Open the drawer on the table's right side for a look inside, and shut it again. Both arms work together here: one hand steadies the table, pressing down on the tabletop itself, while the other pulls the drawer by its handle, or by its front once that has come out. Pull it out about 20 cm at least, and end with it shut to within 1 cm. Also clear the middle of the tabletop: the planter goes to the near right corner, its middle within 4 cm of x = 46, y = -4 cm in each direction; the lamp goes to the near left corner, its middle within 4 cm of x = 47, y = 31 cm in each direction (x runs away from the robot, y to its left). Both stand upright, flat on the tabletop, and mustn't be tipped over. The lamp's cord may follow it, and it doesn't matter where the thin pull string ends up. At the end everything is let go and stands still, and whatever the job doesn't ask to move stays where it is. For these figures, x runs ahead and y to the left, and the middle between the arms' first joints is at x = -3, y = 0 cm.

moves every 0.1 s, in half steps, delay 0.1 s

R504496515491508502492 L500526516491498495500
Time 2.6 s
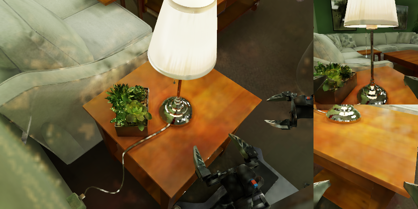C555 R619704382419551530532495595108e736610366 L543650322464502593593502536108e635616220

R505490529483514504493 L499552531481494489500
R506486536484516505500 L503556542481494489500
R503490523491510505500 L504530527491496495500
R503492520490508503491 L504530527489496493500
R507492528483514504491 L502552534481494489500
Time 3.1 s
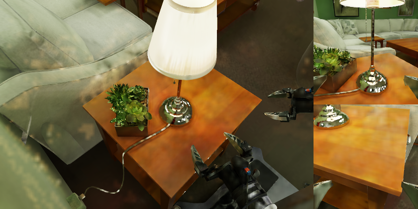C555 R620703388421552532541507591100e737609367 L543662328460517590592501540108e635618222

R507486538483516504495 L502554544481494489500
R505490522490508503500 L503530529491498495500
R505490522490510503492 L503530529491498492500
R507492528483516504492 L501554533481494489500
R506486536481516505495 L502556544481494489500
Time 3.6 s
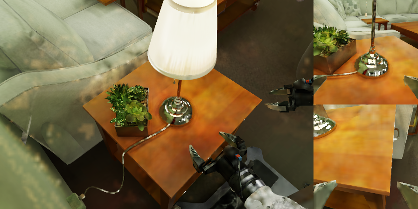C555 R622701395423554534552521583089e738606368 L543674335459535584590500544108e633622227

R503490523490508503500 L503530529489496493500
R503492523491508502491 L500532528489496493500
R507492528483514504492 L499552534482494491500
R507486538484516505495 L504556546481494489500
R503490523491510502500 L502530532489498493500
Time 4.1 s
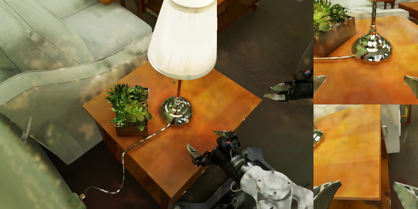C555 R623698402426557535560534572079e739604370 L543688343458551575587500549108e630628234

R503492520490510503492 L502530532491498492500
R505490529483514504492 L501554533484494490500
R507488538481516505495 L502558544481494489500
R502486544479520506492 L501556540485496491500
R500488551475524507492 L497554538491498495500
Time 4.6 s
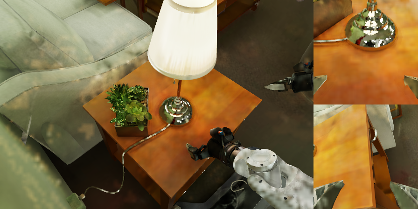C555 R625696409428560536568547557069e739602371 L544700351460564565585500553108e626633245

R493492555475526510489 L499554527495498497500
R486496553476526512493 L498548522
R477506544475526510491 L500536510
R471510544475528510494 L504526502
R463516540476530512491 L509518495
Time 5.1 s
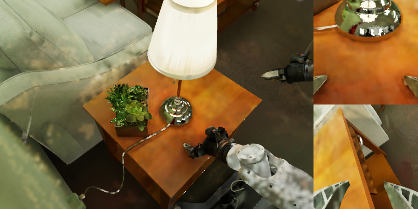C555 R622697421432563538573563526054e735607370 L543712356460567563584500554108e622635253

R462520539476528512494 L511514491
R460520537476528512492 L511514491
R463518540476530512494 L511514491
R460520537476528512492 L509514492
R460522537475528510494 L509514492
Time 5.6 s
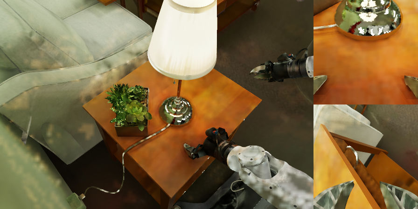C555 R613703430437566540569572492042e724618368 L543712356460566564584500554108e623635253

R459520538475530510492 L509512492
R459518538476530512494 L509514492
R454526539476528512493 L509514492
R454530539479524509495 L509512492
R467518526488514507500 L509514492
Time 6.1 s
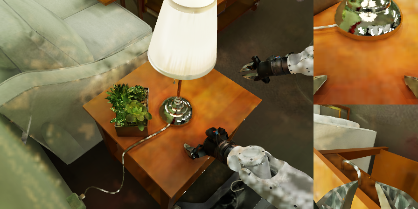C555 R604710439441570541556572459030e708626367 L543712356460566564584500554108e623635253

R473516517495506504500 L509514492
R471520515 L509514492
R467518514 L509514492
R479512509 L509514492
R485510507 L509512492
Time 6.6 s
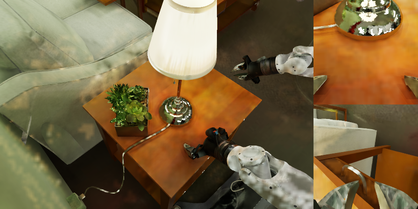C555 R597714443441570541553571454029e696627369 L543712356460566564584500554108e623635253

R484510505 L509512492
R484508505 L509514492
R485508504 L509514492
R487508506 L509512492
R485506504 L509514492
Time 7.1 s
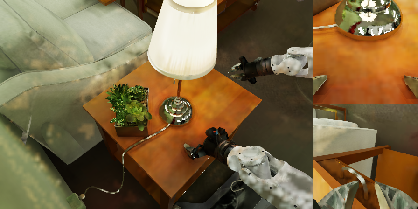C555 R594717445441570541553571454029e691627370 L543712356460566564584500554108e623635253

R487506506 L509514492
R490504503 L509514492
R494502499 L509514492
L509512492
L509512492
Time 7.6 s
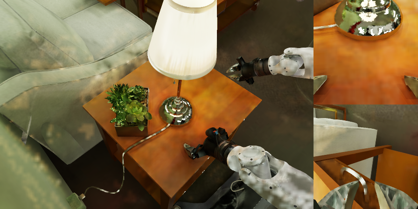C555 R592718446441570541553571454029e687627370 L543712356460566564584500554108e623635253

L509514492
L509514492
L509514492
L509514492
L509512492
L509512492
L509512492
L509512492
L509512492
L509512492
R490506503498502501500 L509512492
R481512505 L509512492
R477516503499502498500 L509512492
R478518505 L509512492
R477516503499504498500 L509512492
R478516505 L509512492
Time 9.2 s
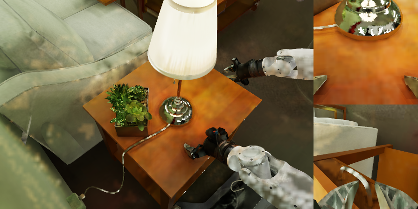C555 R587722447442570541552571452029e677625371 L543712356460566564584500554108e623635253

R477518503 L509512492
R480518503499504498500 L509512492
R491512502 L509512492
R499504498e468480502 L509512492
R500504497500500500479e487492500 L509512492
